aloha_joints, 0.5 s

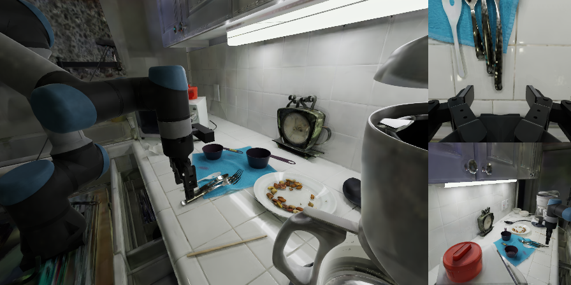R joints -230 -99 127 -118 -90 -48, 347 -203 59, 0 0 -100, -4 -100 0, 71. Camera 215 -601 356, 47 80 -39, 85 -52 -5
[-4.013, -1.730, 2.220, -2.060, -1.570, -0.835, 0.84]

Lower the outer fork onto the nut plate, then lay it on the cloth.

[-4.007, -1.685, 2.276, -2.160, -1.572, -0.836, 0.35]
